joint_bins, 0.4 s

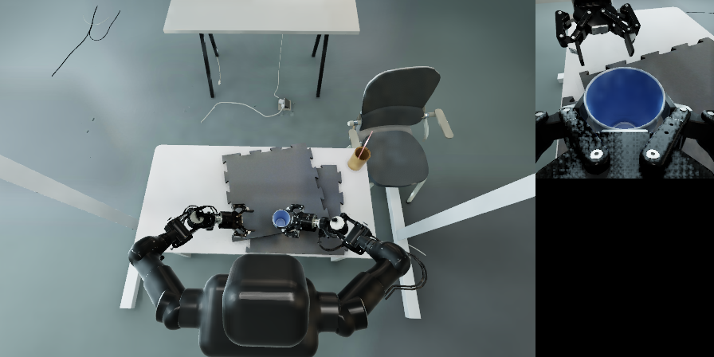R joints 53 -41 2 83 58 12 -29, 335 -63 179, 18 87 -47, 98 -21 -1, 78. L joints -45 33 -11 -73 -53 -11 38, 330 55 149, 10 -89 -44, 99 12 -2, 87. Camera 72 -31 1303, 38 3 -93, 3 -100 -1

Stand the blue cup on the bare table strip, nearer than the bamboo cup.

116 104 125 138 133 141 145 210 103 138 152 114 121 153 116 254
